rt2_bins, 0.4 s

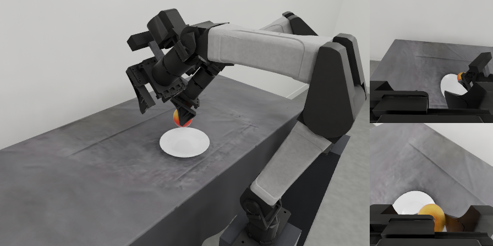R 411 47 73, 49 36 -79, 61 -79 1, 64. L 340 245 235, 75 -2 -67, -2 -100 1, 74. Camera -105 647 557, 55 -64 -54, -76 -65 0

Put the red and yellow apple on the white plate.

0 110 148 114 128 129 142 173 128 128 128 128 128 128 0
